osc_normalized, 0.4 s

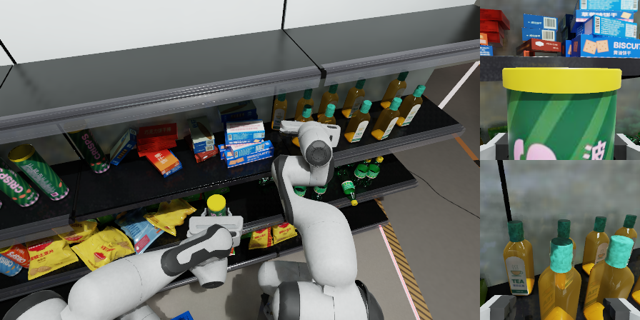R 428 -440 612, 83 -37 -41, -41 -91 0, 65. L 318 -54 356, 96 -26 -12, -26 -97 -1, 66. Camera -205 -1 1248, 63 -18 -75, -28 -96 -1

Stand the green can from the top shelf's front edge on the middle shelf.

[0.000, 0.000, 0.000, 0.000, 0.000, 0.000, -0.71, 0.064, -0.108, -0.273, -0.001, -0.002, -0.074, -0.55]
